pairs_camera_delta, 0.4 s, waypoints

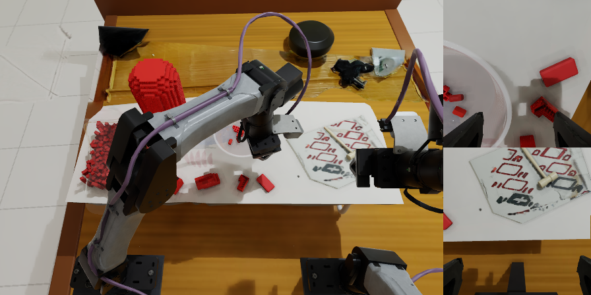R 309 38 504, 3 4 100, 100 0 -3, 89. L 99 0 660, 14 48 87, 25 83 -50, 54. Camera 700, -4 -44 -89

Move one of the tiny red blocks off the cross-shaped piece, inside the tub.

R: position x=+0 y=+0 z=+0 grip=+1 | L: position x=-19 y=-51 z=+2 rotation rx=-1.7 ry=-18.6 rz=-40.4 grip=+8
